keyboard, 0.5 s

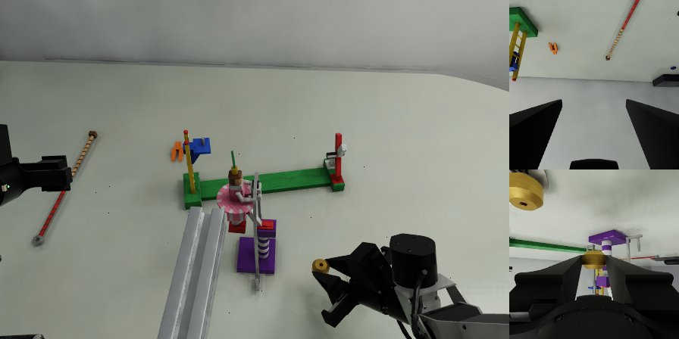R 120 635 336, -59 54 60, -71 0 -70, 30. L -330 449 409, -4 58 81, -100 1 -5, 75. Camera 708, 0 75 67, 100 0 0

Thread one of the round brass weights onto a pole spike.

R> a54 r9 s10 e4 x30
